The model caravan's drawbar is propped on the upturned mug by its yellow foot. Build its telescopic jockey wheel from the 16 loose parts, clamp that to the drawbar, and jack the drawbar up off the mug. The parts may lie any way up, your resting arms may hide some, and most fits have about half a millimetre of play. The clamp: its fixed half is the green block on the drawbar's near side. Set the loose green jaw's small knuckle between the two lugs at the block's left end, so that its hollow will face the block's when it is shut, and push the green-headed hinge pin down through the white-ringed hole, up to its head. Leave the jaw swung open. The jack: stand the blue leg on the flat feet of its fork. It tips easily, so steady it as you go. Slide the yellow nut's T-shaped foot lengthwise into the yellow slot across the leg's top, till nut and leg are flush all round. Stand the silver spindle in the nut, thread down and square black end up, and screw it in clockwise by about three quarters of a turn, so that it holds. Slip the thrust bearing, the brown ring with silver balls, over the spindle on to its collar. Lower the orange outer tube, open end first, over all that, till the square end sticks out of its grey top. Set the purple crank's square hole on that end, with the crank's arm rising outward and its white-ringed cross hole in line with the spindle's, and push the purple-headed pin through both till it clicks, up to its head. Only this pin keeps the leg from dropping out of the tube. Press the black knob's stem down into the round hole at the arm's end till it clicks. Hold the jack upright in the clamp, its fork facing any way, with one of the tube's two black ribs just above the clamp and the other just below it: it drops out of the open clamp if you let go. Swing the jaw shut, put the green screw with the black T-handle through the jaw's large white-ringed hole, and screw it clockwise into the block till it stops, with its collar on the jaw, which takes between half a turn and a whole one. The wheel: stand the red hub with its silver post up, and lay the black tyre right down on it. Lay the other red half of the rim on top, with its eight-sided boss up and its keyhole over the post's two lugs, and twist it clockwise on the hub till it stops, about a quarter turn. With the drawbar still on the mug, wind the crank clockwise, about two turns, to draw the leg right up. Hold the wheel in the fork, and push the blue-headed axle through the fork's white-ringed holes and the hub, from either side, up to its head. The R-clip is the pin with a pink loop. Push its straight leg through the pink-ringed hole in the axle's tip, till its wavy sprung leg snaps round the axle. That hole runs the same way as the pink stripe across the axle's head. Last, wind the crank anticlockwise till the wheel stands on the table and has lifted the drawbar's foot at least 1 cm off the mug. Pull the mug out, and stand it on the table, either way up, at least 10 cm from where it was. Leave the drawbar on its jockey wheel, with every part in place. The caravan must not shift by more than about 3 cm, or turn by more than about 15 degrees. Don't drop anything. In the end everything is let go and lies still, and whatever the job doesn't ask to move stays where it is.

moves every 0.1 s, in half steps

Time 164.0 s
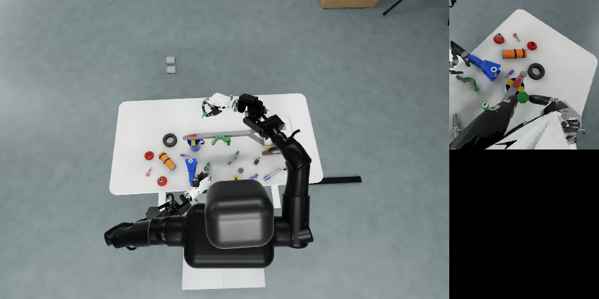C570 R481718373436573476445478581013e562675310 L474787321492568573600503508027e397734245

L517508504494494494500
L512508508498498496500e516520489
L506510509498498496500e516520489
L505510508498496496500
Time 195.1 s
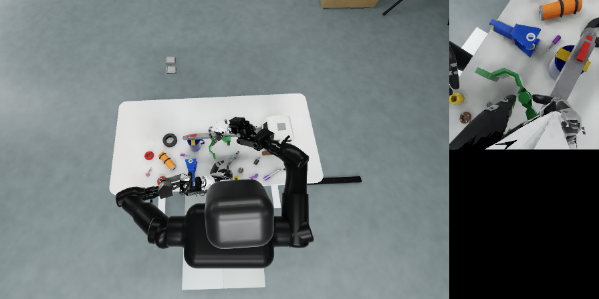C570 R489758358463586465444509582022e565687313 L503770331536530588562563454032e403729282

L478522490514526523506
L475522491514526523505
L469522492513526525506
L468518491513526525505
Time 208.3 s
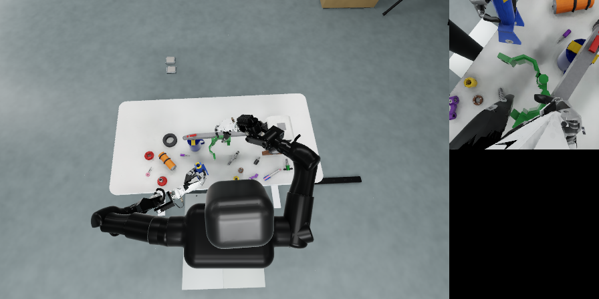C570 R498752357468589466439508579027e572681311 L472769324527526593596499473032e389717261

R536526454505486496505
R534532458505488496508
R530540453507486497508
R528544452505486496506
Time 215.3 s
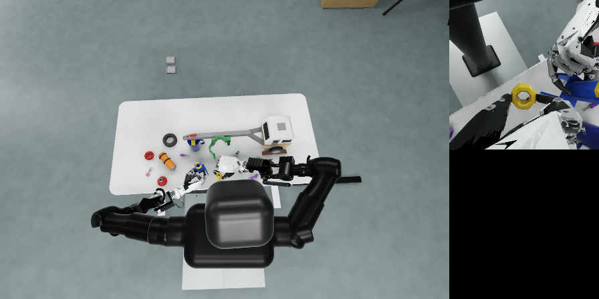C570 R496759312459585469415476547031e593689304 L472769324527525593596499473032e389717261

R436420478494496525490
R434418477496496526490
R430420476493494526490
R429422474491494525490
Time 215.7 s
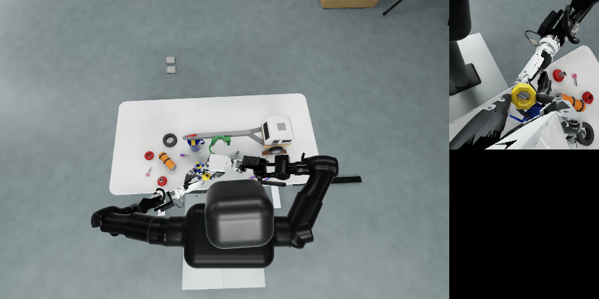C570 R482742308444574463420462546031e590688306 L472769324527525593596499473032e389717261

R428424475493494526490
R426426474492494528490
R425426473490496527490
R427428470490494527490
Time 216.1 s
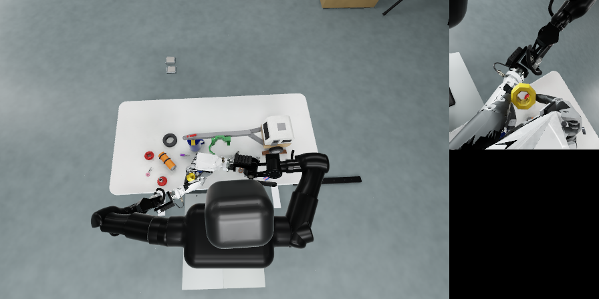C570 R467726303432560457427450546031e583691310 L472769324527525593596499473032e389717261

R456460479495496516490e474522512
R487492491e492516505
R501506498
hold
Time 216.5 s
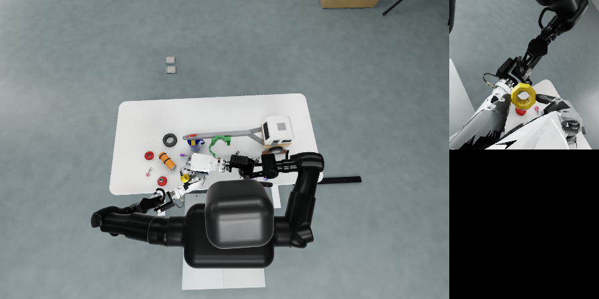C570 R463723302430556456429447546031e580693311 L472769324527525593596499473032e390718261

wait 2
L531504500
L559510500
L577508499503500499490
L577506499e528562504
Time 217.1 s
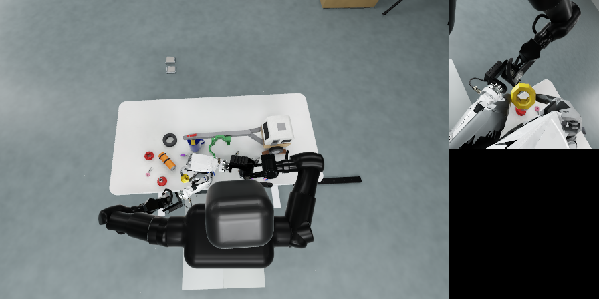C570 R463723301430556456429447546031e580693311 L482771325525525593596501473032e393725263

L578504497e532562502
L576508496
L573506497501500498490
L563502498
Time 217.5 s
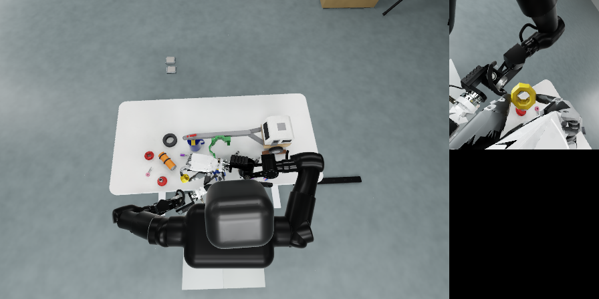C570 R463723301430556456429447546031e580693311 L496773324525524594596501474032e400736265

L550500499502500501490
L536500499
L527506498
L522512500
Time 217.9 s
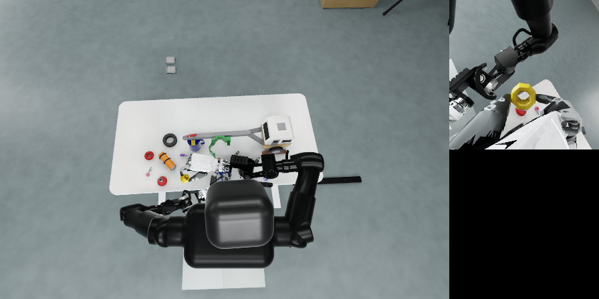C570 R463723301430556456429447546031e580693311 L503774324525524594596502474032e404741266

L519514500
L513508501
L507508500
L502512501
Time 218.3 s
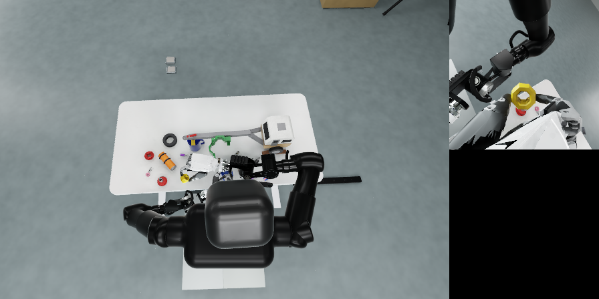C570 R463723301430556456429447546031e580693311 L505776324525524594596502474032e406743267

L500514500
L501516498
L502512497
L501506498
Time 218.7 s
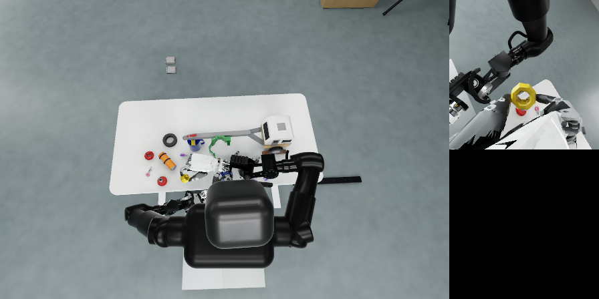C570 R463723301430556456429447546031e580693311 L505779324525524594597502474032e407744267

hold
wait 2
L501506498
L501512498
L501516498
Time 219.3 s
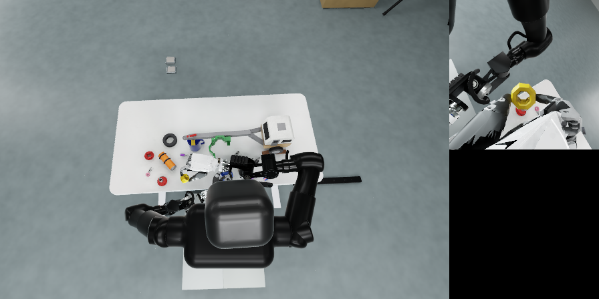C570 R463723301430556456429447546031e580693311 L505780324525524594596502474032e408744267

L501516498
L501510498
L501506498
L501504498
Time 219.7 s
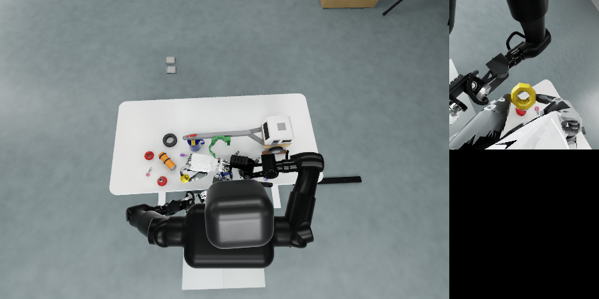C570 R463723301430556456429447546031e580693311 L505782324525524594596502474032e409745266

L501506498
L501506498
L501504498
hold
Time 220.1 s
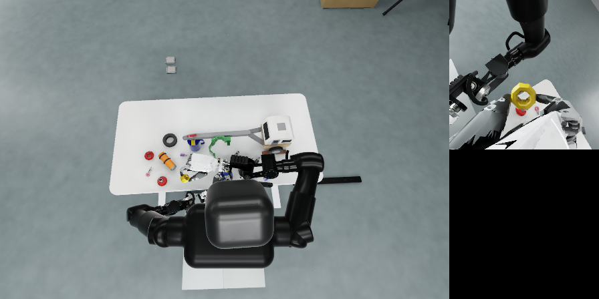C570 R463723301430556456429447546031e580693311 L505783324525524594596502474032e409745266

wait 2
R515522514504498490490
R529544525510494480490
R534550536514496478490
R535548539513496480490
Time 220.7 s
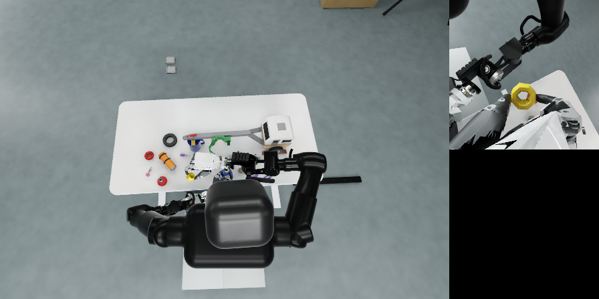C570 R468730305438565457422453541031e582691310 L505783324525524594596502474032e409745266

R537548538511494479490
R536546537511494479490
R537544535512496477490
R538546536512496477490
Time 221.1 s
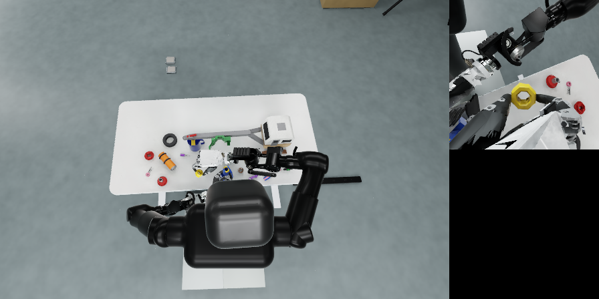C570 R476740312451578460413463534031e583688309 L505783324525524594596502474032e409745266

R537540535511494479490
R538540536511496479490
R540542537512496477490
R540538535510496478490
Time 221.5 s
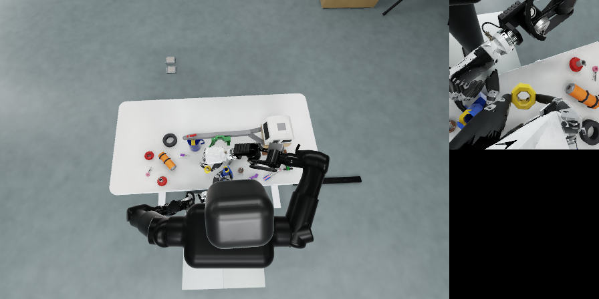C570 R485751320468588466407477528031e582685309 L505783324525524594596502474032e409745266

R540534535510496478490
R543536537511494476490
R540534535510496478490
R522518521506498487490e497502501
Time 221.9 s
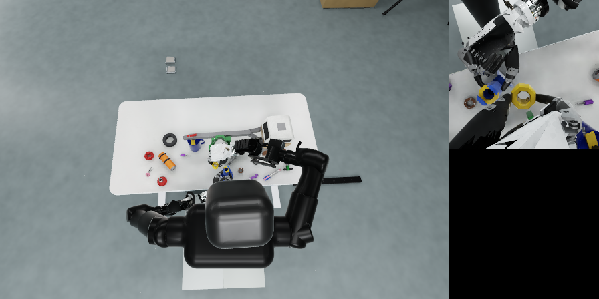C570 R494757327483594471403490524031e580683309 L505783324525524594596502474032e409745266

R518512516504498490490e500504500
R524516518504498490490
R523516520504500490490
R518512516503500492490
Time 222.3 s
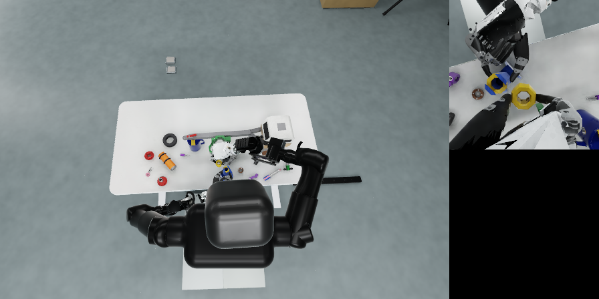C570 R498760330490596473403496523031e580683309 L505783324525524594596502474032e409745266

R515510514503498492490
R511508509503498495490
R509506508
R509504508502500497490
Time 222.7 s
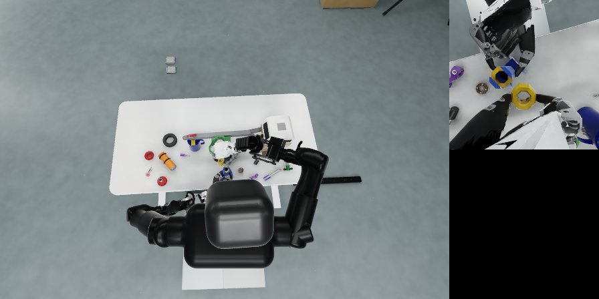C570 R500762332493597475402498522031e580683309 L505783324525524594596502474032e409745266

R509504508500500496490
R509506508502500494490
R507506507
R502502504
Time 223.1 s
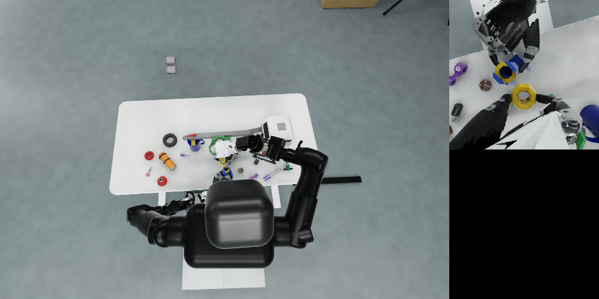C570 R502762333495597476402501522031e580683310 L505783324525524594596502474032e409745266

hold
hold
hold
R503500495
R508500488
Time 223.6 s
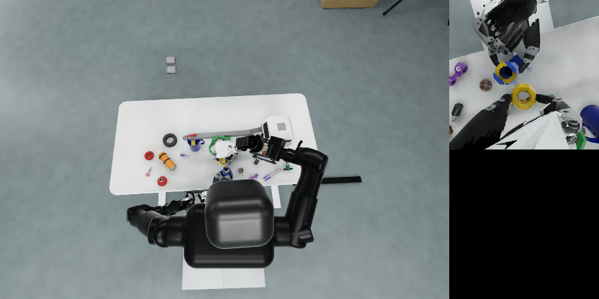C570 R502763333496597476402501522031e580683309 L505783324525524594596502474032e409745266

R509500487498498499490
R509500487
R505500492
R504502498
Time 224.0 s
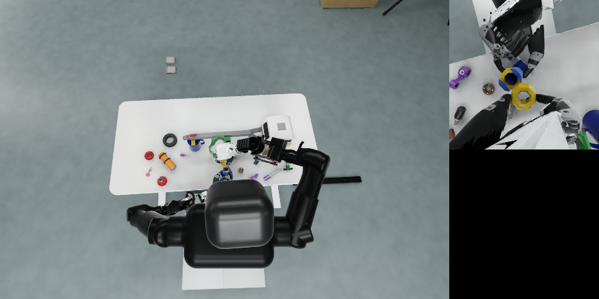C570 R503763330496597475402502521031e581682309 L505783324525524594596502474032e409745266

R502504501
R502506501
R500506500
R502504497
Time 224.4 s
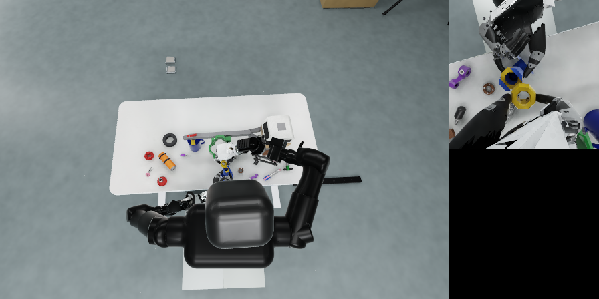C570 R503763330497597475402502521031e581683309 L505783324525524594596502474032e409745266

R503502495
R504500493
R504500493
R504500493
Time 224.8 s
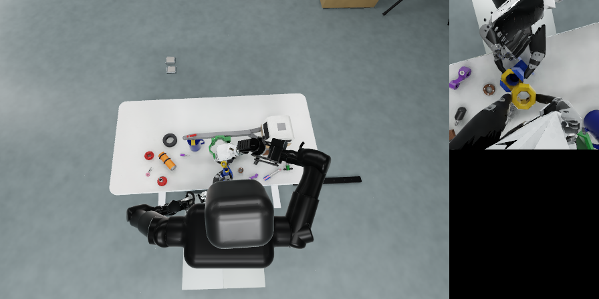C570 R504763330496597476402501521031e582683309 L506783324525524594596502474032e409745266

R505502492
R504502493
R503502495
R502502497
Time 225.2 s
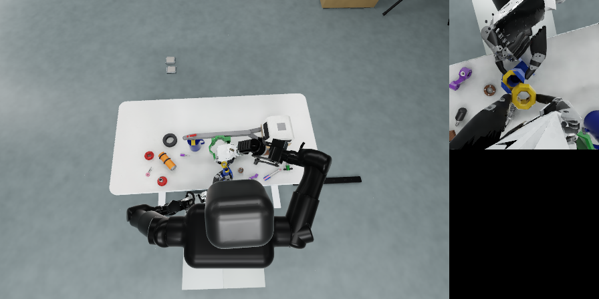C570 R504763329496597476402501521031e582682308 L506783324525524594596502474032e409745266

R502502497
R502502497
R502502497
R502502497
R502502497
R502502497
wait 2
R503502495
R504502493
R505500492
R505500492
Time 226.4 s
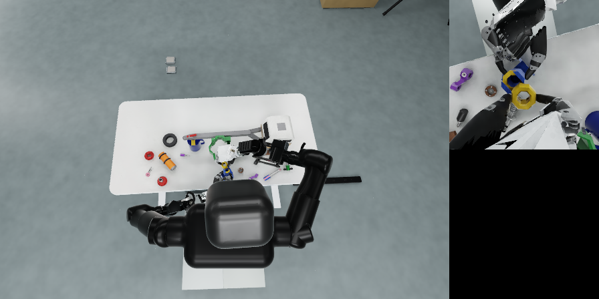C570 R505763328496597476402501521031e583682308 L506783323526524594596501473032e409745266

R505500492 L498500503
R505502492 L497500505
R503502495 L498500503
hold
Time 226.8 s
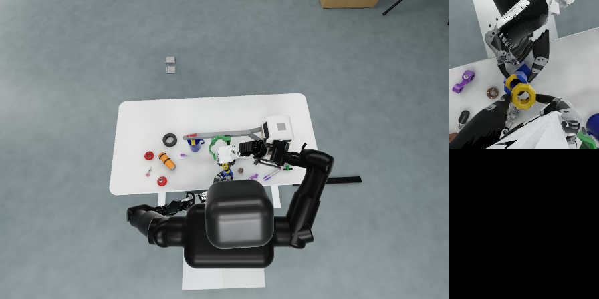C570 R505763327496597475402501521031e584682308 L506783323526524594596501473032e409745266

hold
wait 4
R504500498
R504500493
R504500493
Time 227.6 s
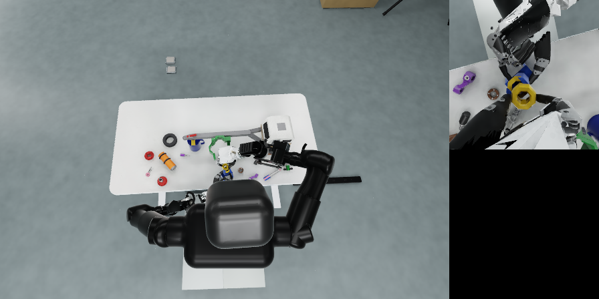C570 R506763326496597475402501521031e585682307 L506783323526524594596501473032e409745266

R504500493
R506500494
R504500493
R503500495
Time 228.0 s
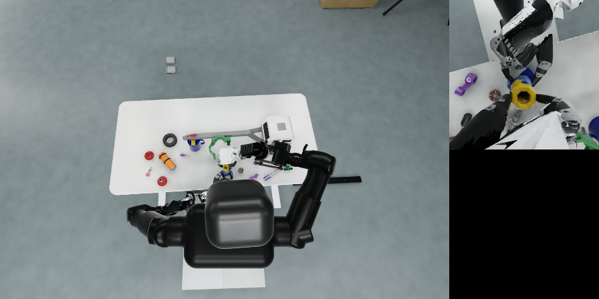C570 R507763325496597475402501521031e585681307 L506783323526524594596501473032e409745266

R504500498
R503500499
hold
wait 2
R501500498
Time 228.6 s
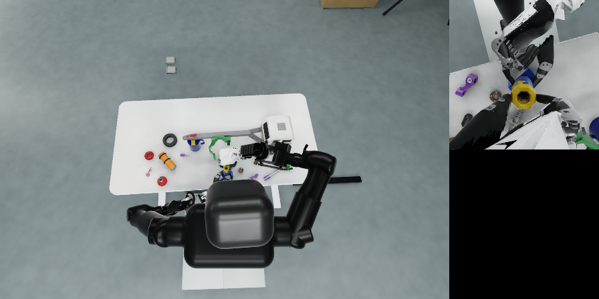C570 R507763324496597475402502521031e586681307 L506783323526524594596501473032e409745266

R502500497
hold
hold
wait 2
R500500500499500502519
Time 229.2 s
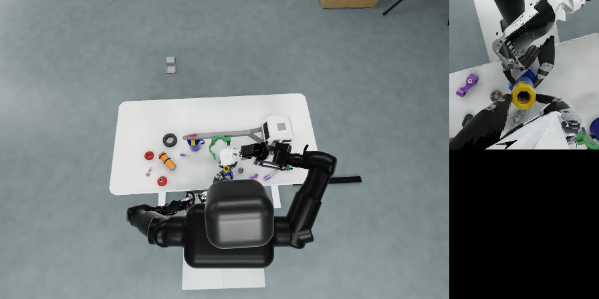C570 R507763324496597475402501521031e586681307 L506783323526524594596502473032e409745266

R500500500499500502519
R500500500500500500515
R495496504500500500505 L502500497
R495496504 L502500497
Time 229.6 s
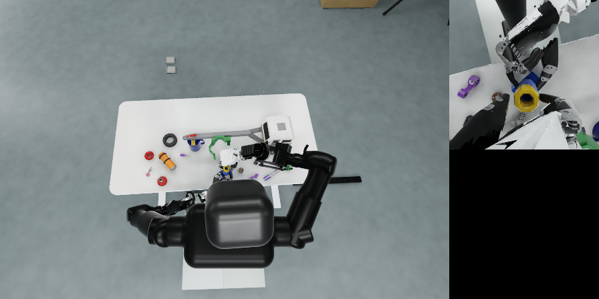C570 R508764323497597474402502521039e586681307 L505783324525524594597502474032e409745266

R495496504 L502500497
R495496504 L502500497
R495496504 L502500497
R495494504
R495496504
R495496504
R498496503
R498496503
R496496502
R496496502
R498496503
R498496503
R496496502
R496496502
R498496503
R497478508
R499460513
